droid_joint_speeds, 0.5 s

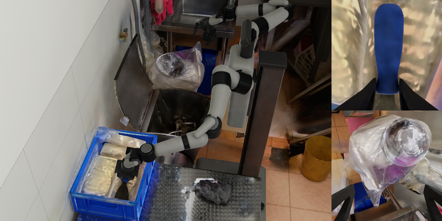R joints -100 127 -99 -132 -8 -4 -54, 280 -377 297, 42 1 -91, 91 1 42, 89. L joints -24 69 -14 -71 -14 -18 -70, 502 535 123, 19 -8 -98, -98 -9 -18, 30. Torso joints 600. Base. Camera 117 1633 1627, 13 -72 -69, -98 -18 0

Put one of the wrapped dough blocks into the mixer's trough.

[0.00, 0.00, 0.00, 0.00, 0.00, 0.00, 0.00, 0.01, 0.01, -0.01, 0.01, 0.01, -0.01, -0.02, 0.03, 0.40, 0.000, 0.000, 0.000, 0.000]
